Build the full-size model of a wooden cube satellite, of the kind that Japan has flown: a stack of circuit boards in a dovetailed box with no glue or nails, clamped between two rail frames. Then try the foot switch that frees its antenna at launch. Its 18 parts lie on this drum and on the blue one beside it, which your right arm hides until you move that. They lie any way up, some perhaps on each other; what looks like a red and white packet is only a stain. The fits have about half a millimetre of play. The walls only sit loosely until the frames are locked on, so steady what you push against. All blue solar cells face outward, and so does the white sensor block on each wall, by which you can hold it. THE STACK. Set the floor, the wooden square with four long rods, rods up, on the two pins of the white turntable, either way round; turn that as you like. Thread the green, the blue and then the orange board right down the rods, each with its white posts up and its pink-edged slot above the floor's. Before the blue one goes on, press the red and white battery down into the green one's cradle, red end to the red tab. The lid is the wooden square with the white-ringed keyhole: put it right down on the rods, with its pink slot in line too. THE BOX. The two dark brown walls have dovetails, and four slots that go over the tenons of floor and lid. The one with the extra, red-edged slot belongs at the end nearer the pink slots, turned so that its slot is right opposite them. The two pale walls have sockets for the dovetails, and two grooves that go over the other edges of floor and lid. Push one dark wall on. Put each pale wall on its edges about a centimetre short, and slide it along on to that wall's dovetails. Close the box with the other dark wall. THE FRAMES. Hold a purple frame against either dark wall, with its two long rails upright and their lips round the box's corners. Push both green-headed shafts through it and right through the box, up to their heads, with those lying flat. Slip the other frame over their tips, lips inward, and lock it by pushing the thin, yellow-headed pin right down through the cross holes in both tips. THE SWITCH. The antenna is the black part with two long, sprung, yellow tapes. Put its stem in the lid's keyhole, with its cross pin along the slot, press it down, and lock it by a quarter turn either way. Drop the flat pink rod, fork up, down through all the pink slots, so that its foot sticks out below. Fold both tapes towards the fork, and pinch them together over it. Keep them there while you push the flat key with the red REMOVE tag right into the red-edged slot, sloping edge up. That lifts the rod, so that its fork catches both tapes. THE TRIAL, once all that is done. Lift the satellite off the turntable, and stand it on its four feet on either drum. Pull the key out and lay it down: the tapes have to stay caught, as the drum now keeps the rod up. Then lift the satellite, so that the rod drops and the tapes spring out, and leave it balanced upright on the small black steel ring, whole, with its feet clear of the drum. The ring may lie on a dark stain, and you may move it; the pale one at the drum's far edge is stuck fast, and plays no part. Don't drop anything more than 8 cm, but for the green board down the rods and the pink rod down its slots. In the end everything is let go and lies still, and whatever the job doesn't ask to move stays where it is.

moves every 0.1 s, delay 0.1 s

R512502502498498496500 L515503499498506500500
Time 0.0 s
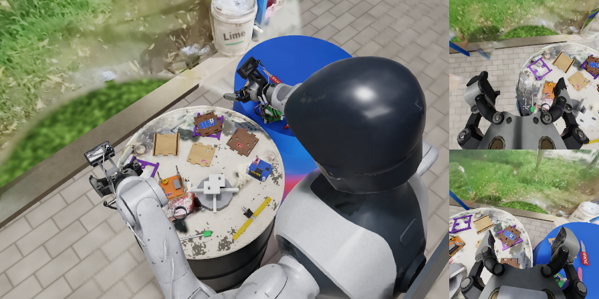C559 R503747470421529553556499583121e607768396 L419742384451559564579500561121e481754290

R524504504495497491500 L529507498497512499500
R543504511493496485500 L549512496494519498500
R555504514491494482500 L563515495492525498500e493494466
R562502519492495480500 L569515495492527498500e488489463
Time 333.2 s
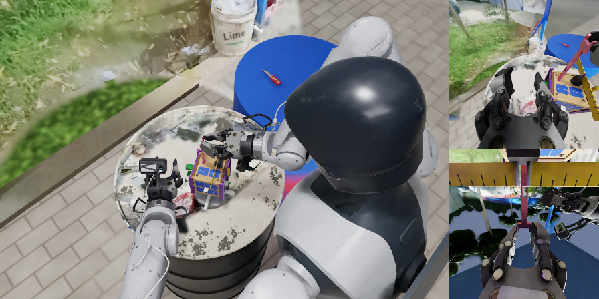C559 R482728398406525523477503403027e579655423 L457741392499518598600500501041e456695258

hold
R501500501
R502499502
R502501502
R501502501
R501505501
R500508501
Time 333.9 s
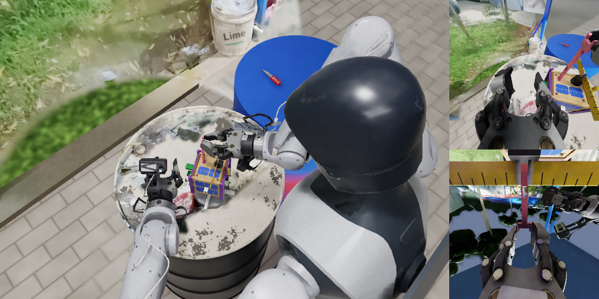C559 R482728399406525523477503403027e579655423 L457741392499518598600500501041e456695258

R500510501
R500510501e491502497
R500508501e493500496
R500507500
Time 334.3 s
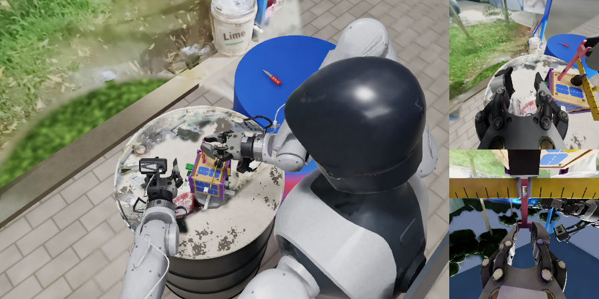C559 R482731399406525523477503403027e577656422 L457741392499518598600500501041e456695258

R500508500
R501508501
R501508501
R500508500
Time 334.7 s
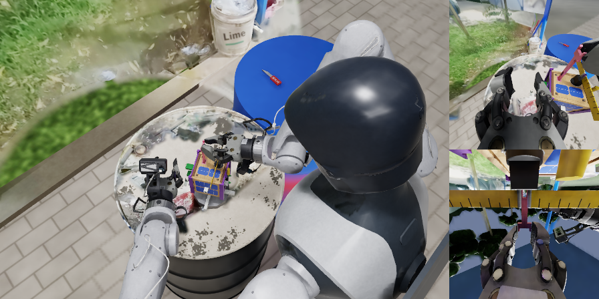C559 R482733399406525523477503403027e575657422 L457741392499518598600500501041e456695258

R500508500
R500508501
R500508501
R500507500
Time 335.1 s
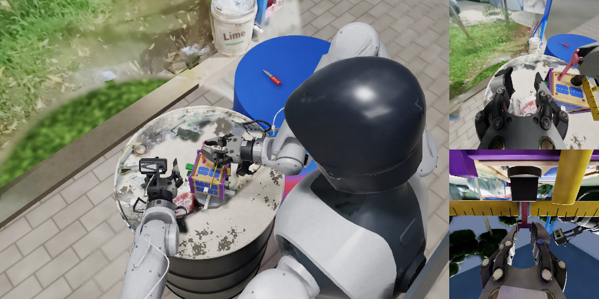C559 R482736399406525523477503403027e573659423 L457741392499518598600500501041e456695258

R500505500
R500503501
R501502501
hold
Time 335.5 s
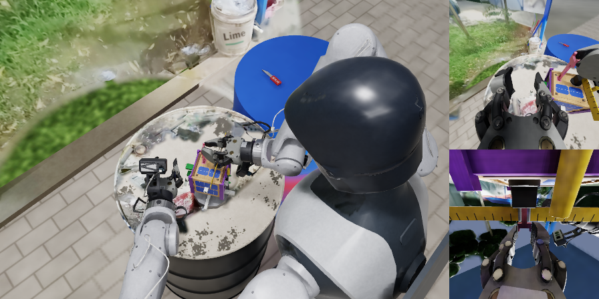C559 R482737399406525523477503403027e573660423 L457741392499518598600500501041e456695258

hold
R500501500500500500514
R500501500500500500512
R500501500500500500510
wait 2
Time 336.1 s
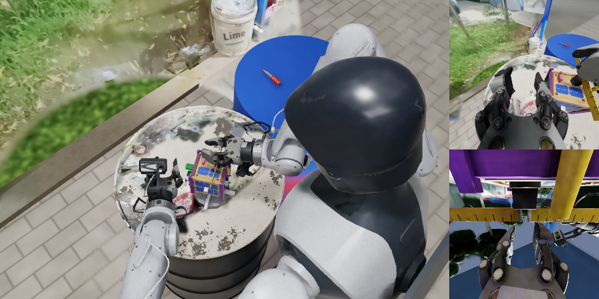C559 R482737399406525523477503403037e573660423 L457741392499518598600500501041e456695258

hold
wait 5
R509497498 L495507495495499500500
R518495496 L490513490491497499500
R515478505490505500500 L482521482486495498500
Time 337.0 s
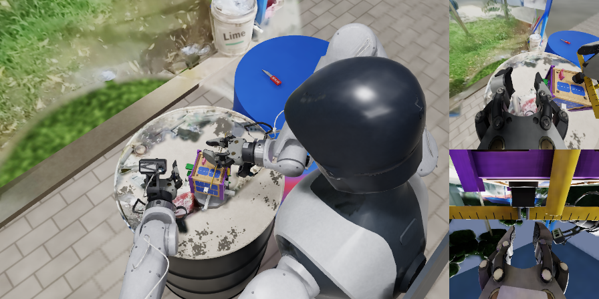C559 R485736398406525523477503403038e577659424 L455745390498525597600499503041e457695257

R508462515480510500500 L477528477481494498500
R497451518473511501500 L479522481484494499500
R493454518470511501500 L484514487489496500500
R497465513469510500500 L491507493495498500500
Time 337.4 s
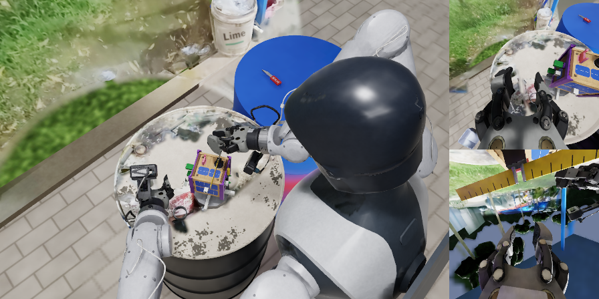C559 R487726402410537525464475410038e590655427 L449754383492545589600498509041e458693254

R504478505468508498500 L495501497
R508488503468508498500 L498500499
R509491504468508498500e530523517
R509498507467508497500e528527517
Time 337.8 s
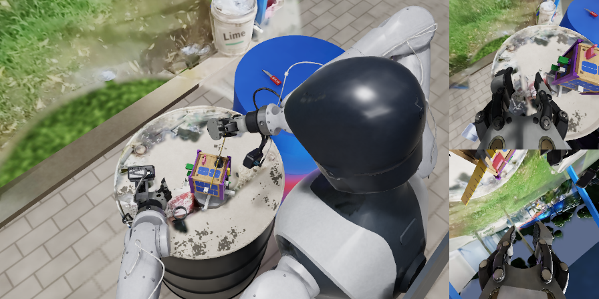C559 R489720404415551515452440436038e605659433 L447755382491547588599499510041e458693254

R509502512467510497500
R508505516468511497500
R508506517468511497500
R507509523468512498500
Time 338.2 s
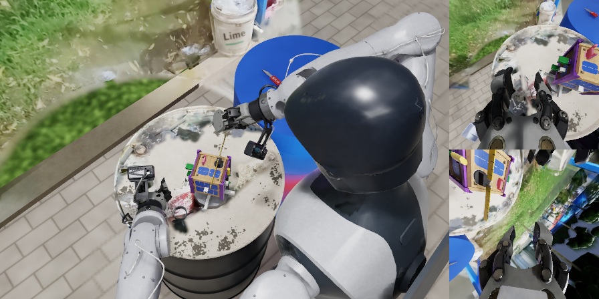C559 R493722407420560499442422477038e615669438 L447755382491547588599499511041e458693254

R506512528469513498500
R506518534469515497500
R506519536469515498500e516530506
R506525538469515498500e514531505
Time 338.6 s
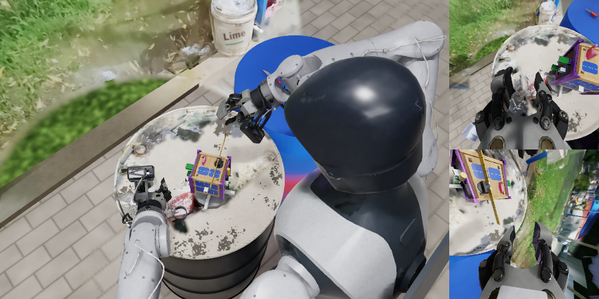C559 R495728419421559485439426530038e622680441 L447755382491547588599499511041e458693254

R507530539468514497500
R507540538468512497500
R508548538468512497500
R506562523470505496500
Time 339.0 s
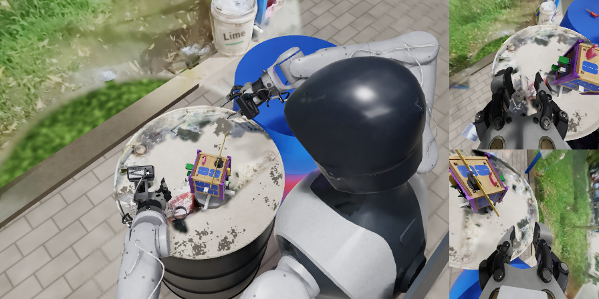C559 R497742434419552472446452569038e622690443 L447755382491547588599499511041e458693254

R502569508471498496500
R499572486475491494500e460535508
R496568472479487494500e454540505
R494560458482484495500
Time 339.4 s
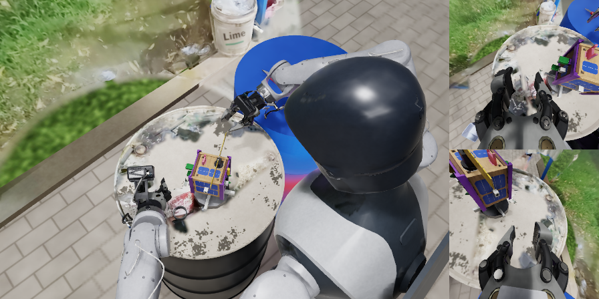C559 R498764432425543450438480576038e612700445 L447755382491547588599499511041e458693254

R494556452485482495500
R491544454488485496500
R488536459492490497500
R485522468496495498500
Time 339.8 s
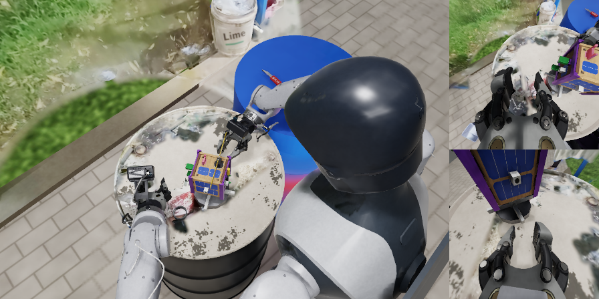C559 R495784415441535427422497562038e593714443 L447755382491547588599499511041e458693254

R484513474
R494504482500501501500
R507502487500502501500
R518500491499507500500
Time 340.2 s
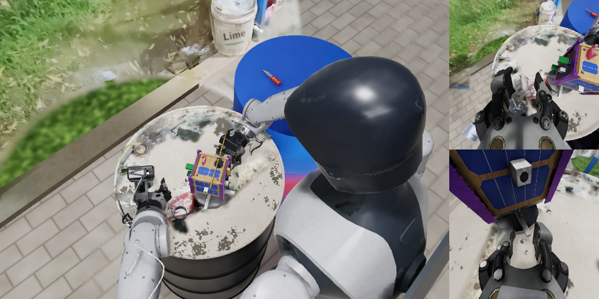C559 R492789405442534426421499562038e590718441 L447755382491547588599499511041e458693254

R523499491499511499500
R526499486499511499500e538492507
R524499483499511500500
R521498479498511500500
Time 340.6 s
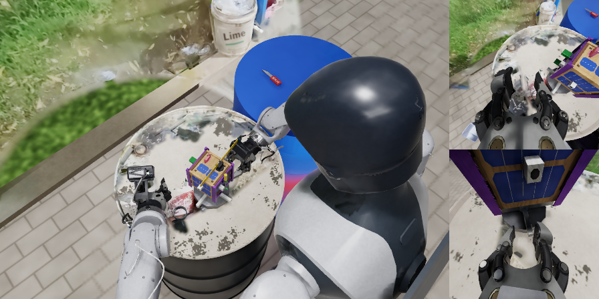C559 R499790401430534438433498574039e602716444 L447755382491547588599499511041e458693254

R519498477498512499500
R515498476498511499500
R512498476498509500500
R508499481498507500500
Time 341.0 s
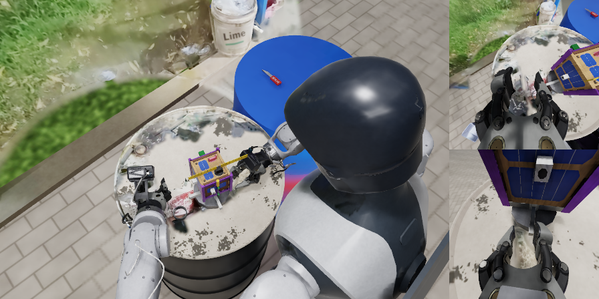C559 R504789395421534449445498584039e611716444 L447755382491547588599499511041e458693254

R507499484498505499500
R504500494499500499500
R503500501499497500500
R500500505
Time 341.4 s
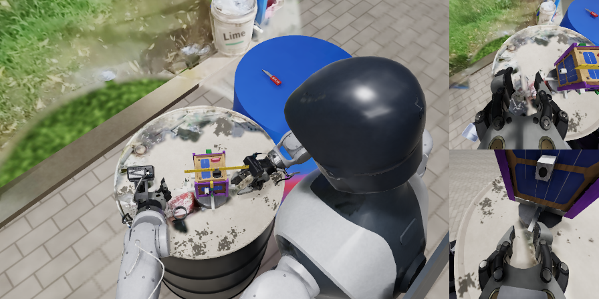C559 R506790391419534452449500586039e613717443 L447755382491547588599499511041e458693254

R499498503
R499498501
R499498501
R499498501
R499498500
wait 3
R508496505
R516492510
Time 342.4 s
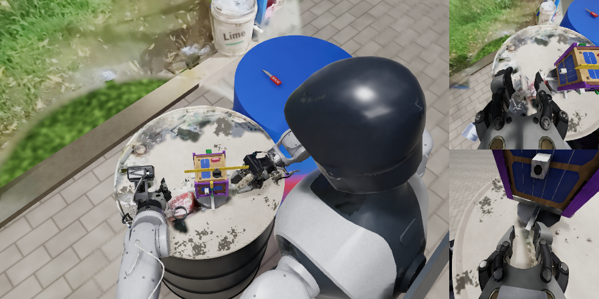C559 R506789392419534451448500586039e614716443 L447755382491547588599499511041e458693254

R525493532508494498500
R530493550516487497500
R524494571523484497500
R521496575527482496500
